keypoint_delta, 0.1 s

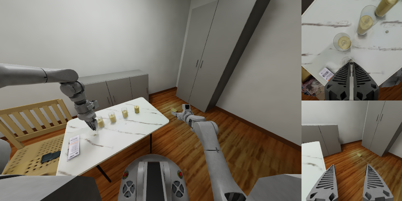R 265 529 605, 2 51 86, 100 -2 -1, 119. L -422 529 419, -1 100 -2, 99 1 -17, 9. Base. Camera 601, 0 55 84, 100 0 0

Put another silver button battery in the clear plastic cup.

R500500500504500500495500500 L486499499492499504511500501 B500500500
